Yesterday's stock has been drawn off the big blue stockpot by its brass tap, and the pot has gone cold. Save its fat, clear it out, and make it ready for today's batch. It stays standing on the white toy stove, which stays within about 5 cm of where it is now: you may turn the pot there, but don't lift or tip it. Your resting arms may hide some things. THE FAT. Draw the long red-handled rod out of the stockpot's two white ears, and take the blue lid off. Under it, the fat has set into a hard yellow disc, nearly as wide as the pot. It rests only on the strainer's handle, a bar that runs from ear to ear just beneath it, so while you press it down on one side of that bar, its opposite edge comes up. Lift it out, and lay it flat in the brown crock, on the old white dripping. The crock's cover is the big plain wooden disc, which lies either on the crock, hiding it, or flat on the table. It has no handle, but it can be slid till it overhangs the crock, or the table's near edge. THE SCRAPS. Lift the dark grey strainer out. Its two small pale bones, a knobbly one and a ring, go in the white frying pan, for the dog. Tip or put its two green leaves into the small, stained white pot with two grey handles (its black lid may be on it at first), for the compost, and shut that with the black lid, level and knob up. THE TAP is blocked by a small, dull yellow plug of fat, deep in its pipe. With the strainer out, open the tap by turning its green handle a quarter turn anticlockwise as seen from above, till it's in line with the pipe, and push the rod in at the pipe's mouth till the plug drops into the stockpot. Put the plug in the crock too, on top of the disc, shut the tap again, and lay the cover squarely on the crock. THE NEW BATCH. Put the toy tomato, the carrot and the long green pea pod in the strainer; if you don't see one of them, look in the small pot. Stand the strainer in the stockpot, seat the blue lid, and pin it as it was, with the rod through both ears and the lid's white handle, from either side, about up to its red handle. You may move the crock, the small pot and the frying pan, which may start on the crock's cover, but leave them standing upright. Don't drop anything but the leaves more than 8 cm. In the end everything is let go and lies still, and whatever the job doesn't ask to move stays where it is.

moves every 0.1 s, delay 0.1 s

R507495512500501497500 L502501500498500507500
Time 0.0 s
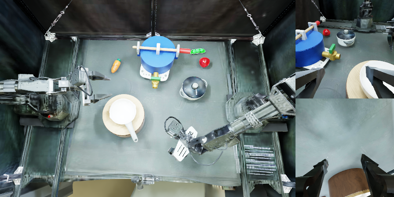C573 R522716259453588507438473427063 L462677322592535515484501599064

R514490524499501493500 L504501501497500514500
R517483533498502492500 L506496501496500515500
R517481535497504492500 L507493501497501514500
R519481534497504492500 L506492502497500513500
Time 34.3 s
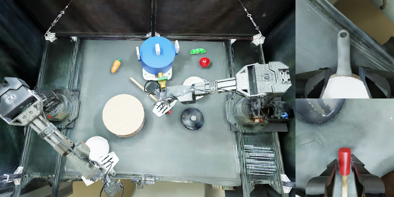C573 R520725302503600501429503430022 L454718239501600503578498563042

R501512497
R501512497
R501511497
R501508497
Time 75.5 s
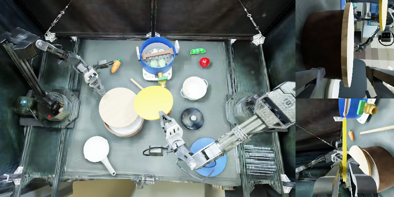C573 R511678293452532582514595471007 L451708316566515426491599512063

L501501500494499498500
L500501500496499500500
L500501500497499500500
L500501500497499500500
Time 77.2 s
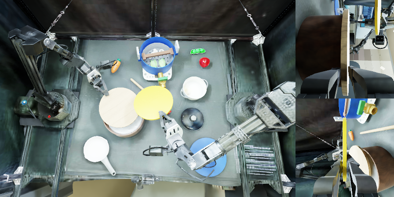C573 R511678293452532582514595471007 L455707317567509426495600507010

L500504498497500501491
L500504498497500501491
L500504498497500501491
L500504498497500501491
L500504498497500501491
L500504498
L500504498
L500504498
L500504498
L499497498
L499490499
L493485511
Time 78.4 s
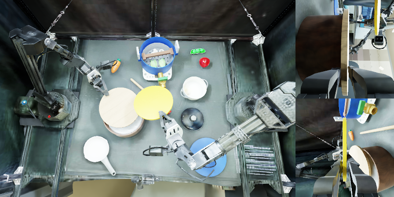C573 R511678293452532582514595471007 L455707317567508426494600506009

L486482523
L488487521
L486487524
L484485526
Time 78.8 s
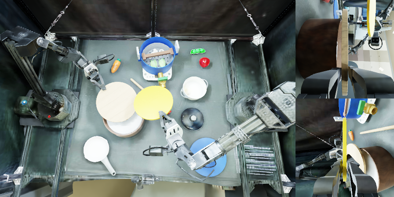C573 R511678293452532582514595471007 L451703323567509426493600506009

L486486525
L485486528
L483485530
L485486526
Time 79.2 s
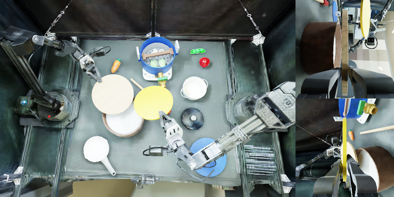C573 R511678293452532582514595471007 L447699332567509426492600505009

L484486527
L483485530
L486488524
R489505498 L488490521
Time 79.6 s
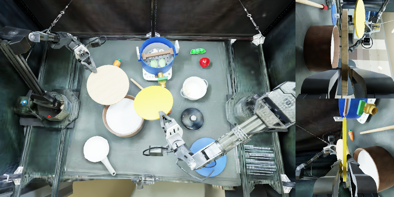C573 R511678293452532582514595471007 L441695342567510426493600506009

R477510496 L490492517
R467514495 L493494512
R462515497 L496497507
R466513500 L499498503
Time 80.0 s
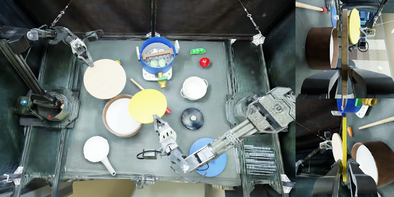C573 R503682290451533581514594470007 L439693347567510426493600506009

R466513500 L499498502
R464513498 L499499502
R467513499
R470510501
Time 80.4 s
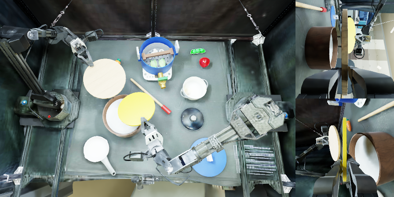C573 R492687288452533581515594471007 L438693347567509426493600506009

R474508501
R478506501
R481504502
R484502502
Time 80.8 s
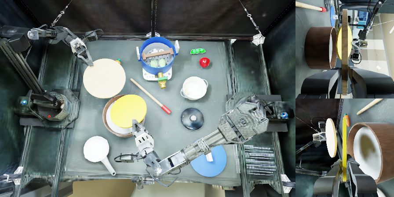C573 R483691287452533581515594471007 L438693347567508426493600505009

R489500503
R491500504
R491499504
R490500503
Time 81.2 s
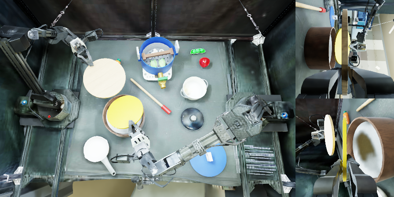C573 R480693286452533581515594471007 L438692347567508426493600504009

R490500504
R490499504
R492498504
R495496505
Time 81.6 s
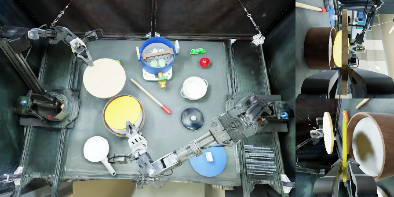C573 R477694286452533581515594471007 L438692347567508426493600504009

R497496505
R498496506
R498496505
R498496505
R498496505
R498496505
R498496504
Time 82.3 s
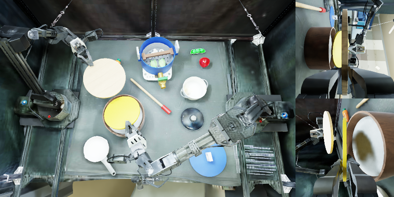C573 R477694286452533581515594471007 L438692347567507426493600504009

R499496502
R500497501
hold
R500497500
R500497500
R500497500
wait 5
R500498500
R500498500
hold
hold
hold
R500498500
R500507499
R500516499
R500524499
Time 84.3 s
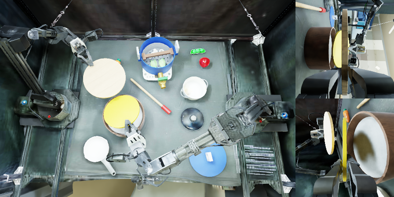C573 R476694287452533581514595470007 L438692347567508426493600504009

R501530499
R502533500
R502532500
R502525500
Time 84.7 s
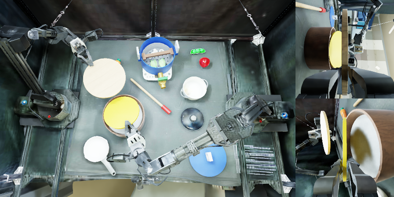C573 R476698286451532581512594469007 L438692347567508426493600504009

R502520500
R502514501
R502513502
R502512502501501498517
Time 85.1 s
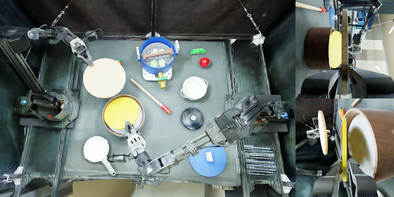C573 R476700286451532581512594470007 L438692347567508426493600504009

R502511502501501498517
R502512501501500498513
R502512501
R502513501
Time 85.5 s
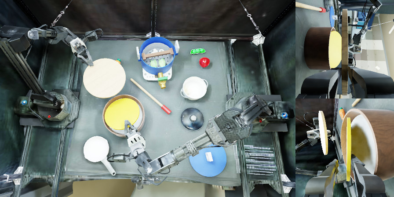C573 R476700286451532581512595470022 L438692347567508426493600504009

R502513501
R502513501
R503514502495501494521
R502516501489501491521
R502514502483501488512
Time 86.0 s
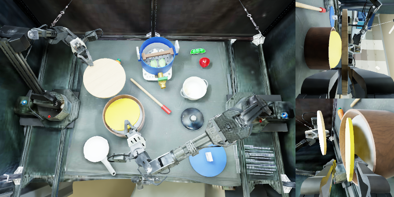C573 R476701286452536580515593467037 L438692347567508426493600504009

R501509502480501488500
R501508501479501488500
R500508500478501488500
R501508499478501488500
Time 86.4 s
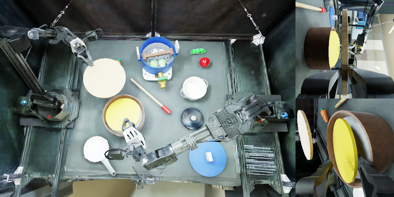C573 R477704286460559570528581448043 L438692347567508426493600504009

R501507498478501488500
R501505497479501489500
R502504496481501490500
R503499494488501494500
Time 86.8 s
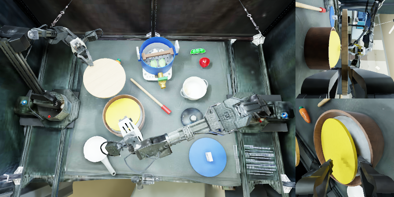C573 R477704286470579554538562431043 L438692347567508426493600504009

R505494491494501497500
R506490488497500498500
R506488486
R507483482
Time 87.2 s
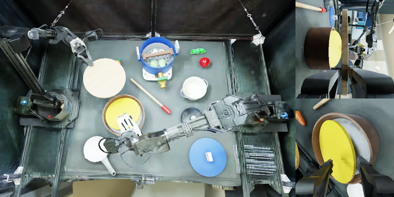C573 R478701285474583549538556426043 L438692347567508426493600504009

R508479479
R506486483
R504496487
R502503491
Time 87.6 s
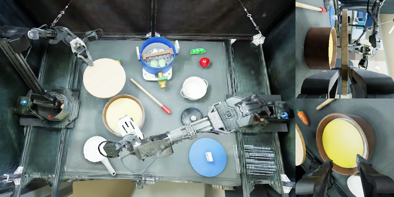C573 R480695282474583549538556426044 L438692347567508426493600504009

R502504492
R502504492
R502504492
R501504492
R501504492
R501504492
R502505492
R502505492
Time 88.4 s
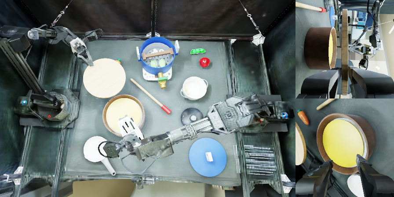C573 R480694282474583549538556426044 L438692347567508426493600504009

R502505492
R502505492
R502505492
R501505493
R501504496
R501504498
